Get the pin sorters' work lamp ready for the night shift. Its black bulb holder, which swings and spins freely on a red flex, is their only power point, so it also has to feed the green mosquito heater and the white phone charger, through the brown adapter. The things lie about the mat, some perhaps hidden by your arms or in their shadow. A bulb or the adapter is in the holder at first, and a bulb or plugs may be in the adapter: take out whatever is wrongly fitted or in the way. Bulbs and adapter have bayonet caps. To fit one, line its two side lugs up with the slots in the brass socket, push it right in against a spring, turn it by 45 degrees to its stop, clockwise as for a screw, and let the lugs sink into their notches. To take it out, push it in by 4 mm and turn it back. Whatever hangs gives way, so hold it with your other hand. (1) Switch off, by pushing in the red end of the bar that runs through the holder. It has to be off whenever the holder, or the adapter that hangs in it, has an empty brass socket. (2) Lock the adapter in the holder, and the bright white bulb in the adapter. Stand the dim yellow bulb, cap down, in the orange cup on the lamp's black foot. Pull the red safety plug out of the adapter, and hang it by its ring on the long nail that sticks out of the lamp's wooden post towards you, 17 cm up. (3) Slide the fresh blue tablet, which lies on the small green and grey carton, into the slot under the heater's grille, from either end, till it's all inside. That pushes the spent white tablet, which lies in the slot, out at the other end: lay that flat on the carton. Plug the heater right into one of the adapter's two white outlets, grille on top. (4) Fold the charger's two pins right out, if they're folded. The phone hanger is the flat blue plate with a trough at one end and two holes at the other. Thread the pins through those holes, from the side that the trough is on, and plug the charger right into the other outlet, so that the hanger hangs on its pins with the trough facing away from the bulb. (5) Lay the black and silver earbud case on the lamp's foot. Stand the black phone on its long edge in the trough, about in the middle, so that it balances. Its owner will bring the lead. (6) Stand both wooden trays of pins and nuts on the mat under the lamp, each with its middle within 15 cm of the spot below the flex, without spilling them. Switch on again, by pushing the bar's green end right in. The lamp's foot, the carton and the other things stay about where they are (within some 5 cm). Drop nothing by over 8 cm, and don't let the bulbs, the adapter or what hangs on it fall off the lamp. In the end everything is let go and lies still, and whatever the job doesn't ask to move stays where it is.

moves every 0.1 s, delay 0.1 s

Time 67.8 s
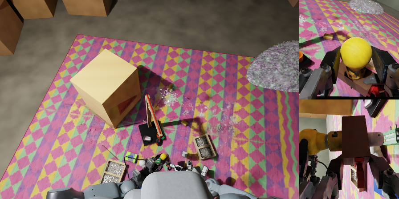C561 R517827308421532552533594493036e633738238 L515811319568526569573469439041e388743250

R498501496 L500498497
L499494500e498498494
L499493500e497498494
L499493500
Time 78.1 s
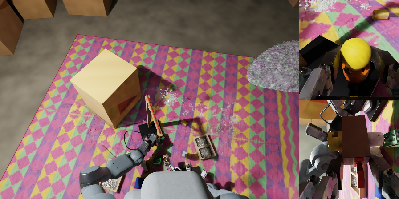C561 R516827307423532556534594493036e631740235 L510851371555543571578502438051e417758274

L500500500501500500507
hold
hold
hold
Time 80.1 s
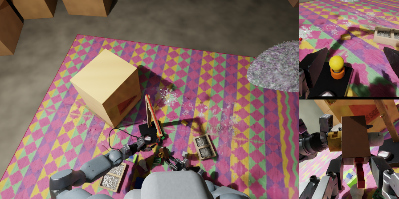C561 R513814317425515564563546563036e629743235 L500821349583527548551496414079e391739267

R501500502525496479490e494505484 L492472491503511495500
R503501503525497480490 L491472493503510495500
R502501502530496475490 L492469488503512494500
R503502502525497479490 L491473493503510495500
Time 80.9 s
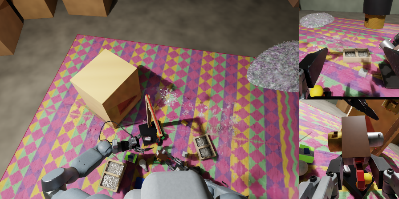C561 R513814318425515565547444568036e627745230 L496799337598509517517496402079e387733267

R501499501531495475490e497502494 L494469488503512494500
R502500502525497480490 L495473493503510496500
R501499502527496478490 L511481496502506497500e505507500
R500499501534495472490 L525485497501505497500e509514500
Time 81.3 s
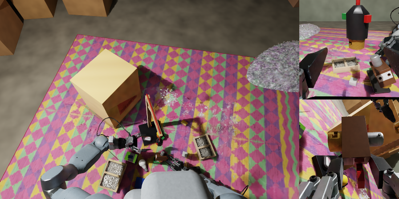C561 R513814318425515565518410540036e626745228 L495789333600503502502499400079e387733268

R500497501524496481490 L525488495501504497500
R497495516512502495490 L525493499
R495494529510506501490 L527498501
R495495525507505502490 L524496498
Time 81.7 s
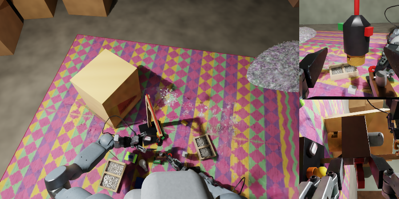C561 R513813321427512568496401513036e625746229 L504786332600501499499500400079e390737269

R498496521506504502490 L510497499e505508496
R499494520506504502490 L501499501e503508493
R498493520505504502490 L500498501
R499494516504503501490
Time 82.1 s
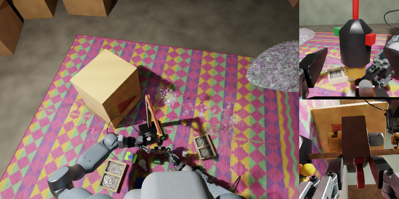C561 R511811329431504572499400505036e620752231 L509786332600500498498500400079e392739268

R499495512504502501490
R499493507503501501490 L500499500500500500460
R500493504 L500499500500500500460
R500491503 L500500500500500500460e503506494
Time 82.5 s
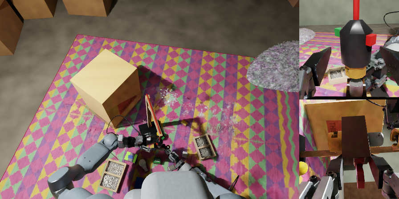C561 R511810333433501574500400501036e618754231 L509785332600500498498500400060e392740268

R500490503 L500500500500500500460e503507493
R501490502 L501499501500500499462
R501493501 L500499501500500500463
R501497501 L500499501500500500463
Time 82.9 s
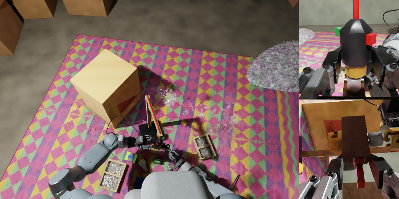C561 R511807334433501574500400501036e619753232 L509786331600500498498500400038e393742267

L500499501500500500463
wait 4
L500498502500502500490
L501497502500504500490
L501497503
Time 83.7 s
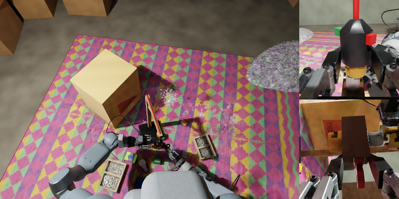C561 R511806334433500574500400501036e619753232 L509785331600500495495499400038e393742267

L501499503e503504499
L500499502e502504497
L500499502
L500499502
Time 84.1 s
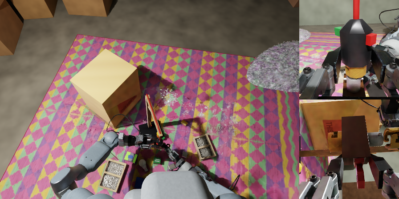C561 R511806334433500574500400500036e619753231 L509785331600500493493500400038e394743268

L500499502
L500499502
L500499502
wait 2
R501498498500501499490
R502496497500502498490
R500496497
R499497499
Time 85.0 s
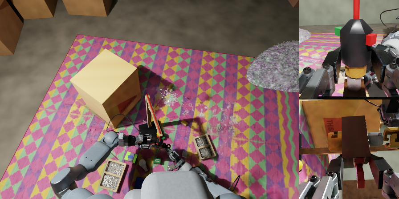C561 R512806333434501575499400501036e620752231 L509785332600500494494500400038e394743268

hold
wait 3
R500495500
R500491501
R500489501
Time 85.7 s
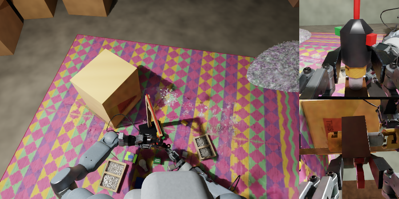C561 R512805333434502575498400501036e620752230 L509785332600500494494500400038e394743268

R500489500
R500493500
R500497500
hold
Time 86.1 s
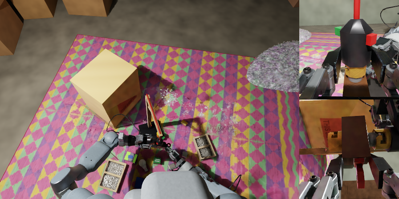C561 R512801334434501575498400500036e622750230 L509785332600500494494500400038e394743268

hold
R500497499
R500494499
R500493500
R499493500
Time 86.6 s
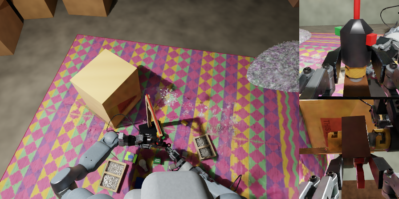C561 R512801333434502575498400501036e622750230 L509785332600500494494500400038e394743268

R499496500
R499497500
R499497500
R499497500
R499497500
R499497500
R499497500
R499498500
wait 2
R499499502500492500490
R499500503500484500490
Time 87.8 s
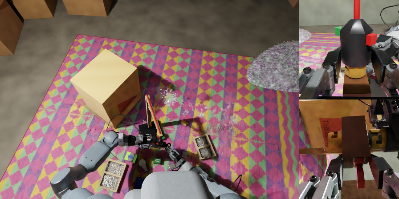C561 R512800333433502574498400501036e623749231 L509785332600500494494500400038e394743268

R499499505501480500490
R499500505501480500490
R499500505501481500490
R499500505500481499490
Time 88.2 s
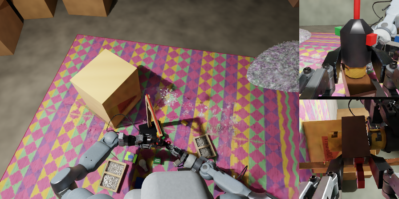C561 R511799335416502554499400501036e626746241 L509785332600500494494499400038e394743268

R498500505500481499490
R498500505501481500490
R497500505500481501490
R497501505500481500490
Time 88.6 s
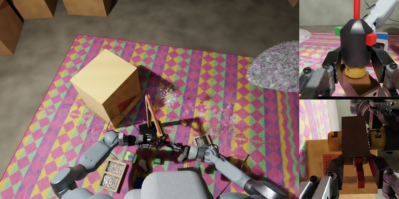C561 R510799336404502529498400500036e625746254 L509785332600500494494499400038e394743268

R497501505500481500490
R497501504499481500490e485493552
R498503504499489500490e492489540
R499505503500496499490
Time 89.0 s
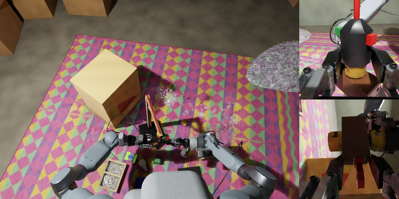C561 R509799337400501504499400500036e621746269 L509785332600500494494499400038e394743268

R500506502500501499490
R501507502
R501505501e502493507
R501503501e503493508
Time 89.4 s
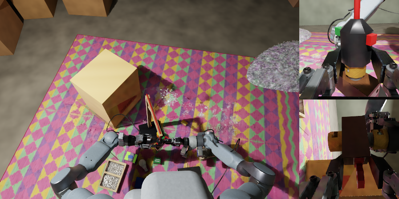C561 R509801337400501503499400500036e620745273 L509785332600500494494500400038e394743268

R501503501
R501502501
R501502501
R501502501
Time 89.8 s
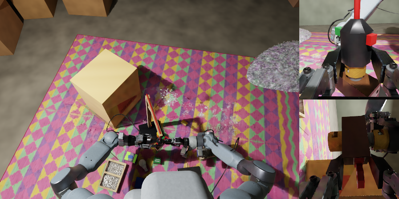C561 R509801337400501503499400500036e621743275 L509785332600500494494500400038e394743268

R501502501
R501502501
R501502501
R501502501
R501502501
R501502501
R501502501
R501502501 L500499499500500500531
L500499499500500500531
L500500499500501500528
L499504496500501501510
L499504497
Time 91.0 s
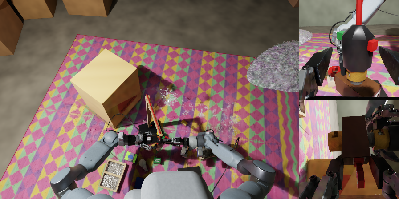C561 R509801337400502503498400500036e620743275 L509784333600499495495500400067e394743268

L500504495
L499504495
L499504495
L499504495
L499505495
L484505496
L470504497
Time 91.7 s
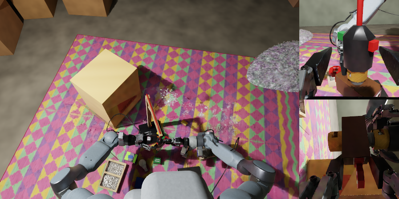C561 R509801337400502503498400500036e620743275 L508784333600499495495500400068e394742268

L468505501
L475513497504501506510
L479520493508503511510
L485522493510503515507
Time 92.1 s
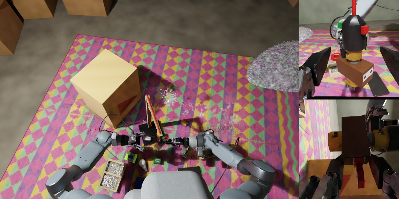C561 R509801337400502503498400500036e620743275 L498787332600505494494503400073e390739266

L492522492511504515500
L496521489511505515500
L495522490511504515500
L495521490511504515500e492493491
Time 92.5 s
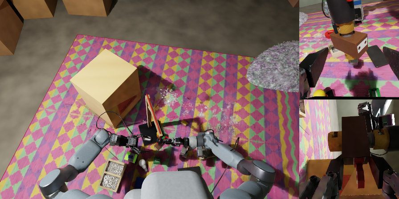C561 R509801337400502503498400500036e620743275 L494797330596528493488517402077e386734265

L495522489511504515500e493494491
L496521490511503514500
L495522489510504514500
L496523487510504515500
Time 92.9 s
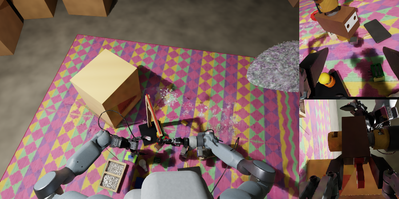C561 R509801337400502503498400500036e620743275 L491806328587549496479530407077e383731262

L496523488510504515500
L496522487510504515500
L496522487510504515500
L496522487510504515500
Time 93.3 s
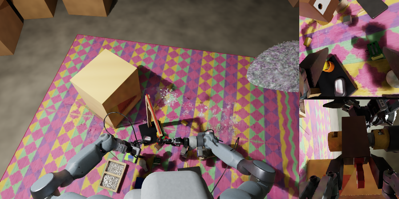C561 R509801337400502503498400500036e620743275 L488815326574567502468539414077e381729260

L496522487510504515500
L496523487510504515500
L496523486510504515500
L497523486510504514500
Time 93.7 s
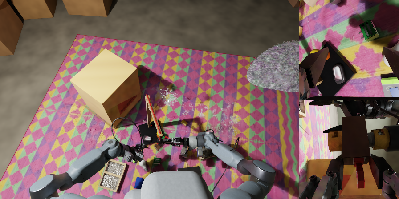C561 R509801337400502503498400500036e620743275 L485824324558581512455544422077e381728259

L498522486510504514500
L498523486510504515500
L498523486509504515500
L499524485509504514500e508511507
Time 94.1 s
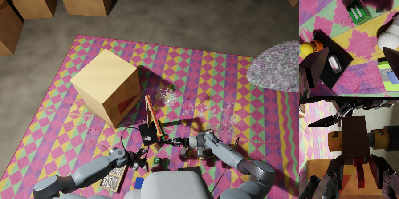C561 R509801337400502503498400500036e620743275 L482833321540588525442545432077e382731258

L497524486509504514500e510512508
L497524486509504515500
L496523488510503515500
L497525486509504515500
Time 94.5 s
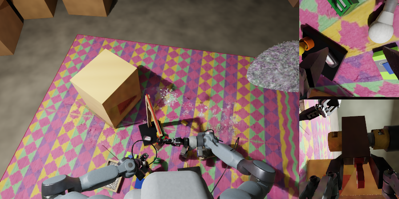C561 R509801337400502503498400500036e620743275 L480841319522590538430542442077e387737261

L494527485509504516500
L497518489505502509500
L497517488503501508500e512518488
L494515495506501510500e514521485
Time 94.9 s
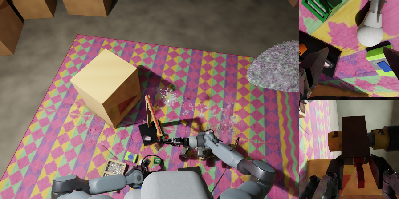C561 R509801337400502503498400500036e620743275 L479848316509587548421536450077e393744262

L497517489505501509500
L496512492503501506500
L497510494502501505500e508512484
L497509496503501505500e509514479
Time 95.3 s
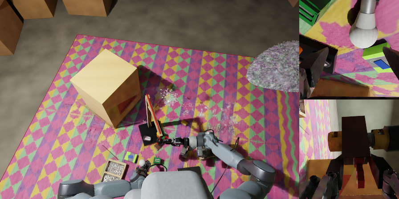C561 R509801337400502503498400500036e620743275 L478853315501584555417532454077e397750258

L497511493502500505500
L496510494502501506500
L497509496503501506500e510512484
L497510494503501505500e511513478
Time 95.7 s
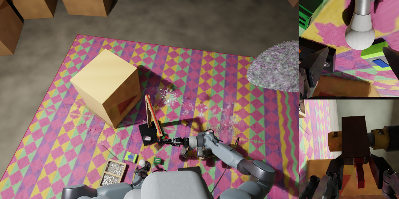C561 R509801337400502503498400500036e620743275 L477855314496581559415528456077e401754253

L497509492501500503500
L497505496
Le502502495
Le502502495
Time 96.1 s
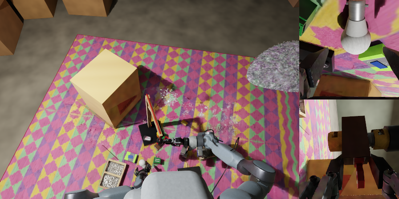C561 R509801337400502503498400500036e620743275 L476857313494579561413526457077e403757248

L500501498
L500501498
hold
hold
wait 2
